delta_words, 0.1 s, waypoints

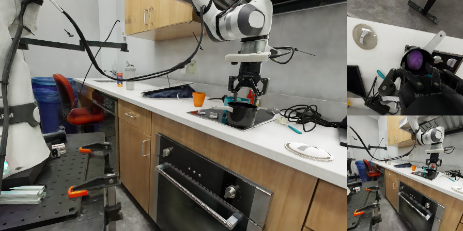R 283 111 653, 0 100 -2, -76 2 65, 72. Camera 201, 2 26 96, 100 -6 0

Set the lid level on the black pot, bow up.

R right 20 up 40 near 45 tipaway 1 cw 8
